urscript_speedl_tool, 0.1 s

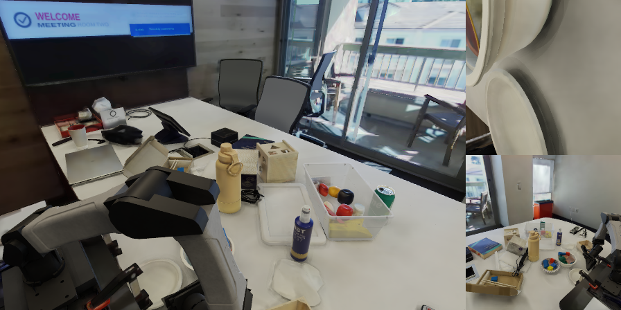R -162 598 371, -44 58 68, 32 81 -49, 27. Camera 633, 0 46 89, 100 1 0

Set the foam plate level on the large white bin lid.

speedl(in_tool([0.011, -0.005, 0.039, -0.05, 0.03, -0.01]), a=5)
rq_move(158)
